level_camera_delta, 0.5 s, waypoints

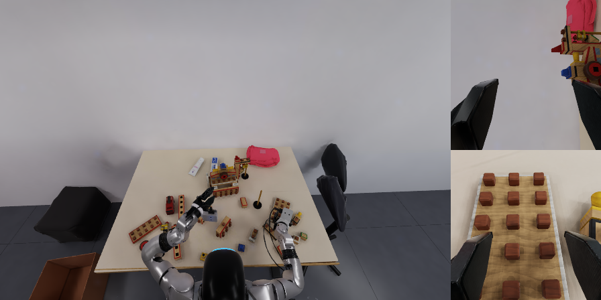R 329 957 427, 36 51 78, 90 2 -43, 59. L -50 684 402, 59 5 81, 0 100 -6, 62. Camera 1004, 0 72 70, 100 -1 0

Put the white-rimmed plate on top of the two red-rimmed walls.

R498499501500499499501 L386504519479466438501
